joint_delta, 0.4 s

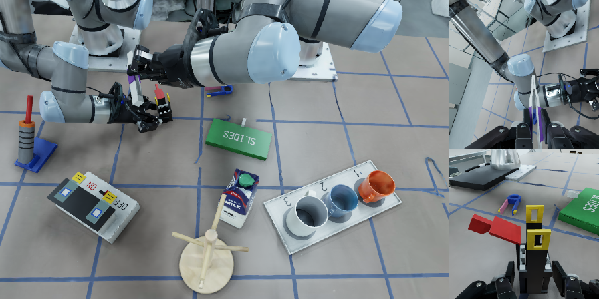R joints 76 -70 133 -107 -46 -147, 318 -124 28, -34 80 -50, 92 39 0, 51. L joints -106 -109 -83 -93 34 170, 455 -131 341, -37 -76 -53, -22 63 -74, 16. Camera 881 -1 772, -51 8 -86, 2 100 8

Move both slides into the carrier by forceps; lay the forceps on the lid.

R501500501498501503449 L500500500500500500484
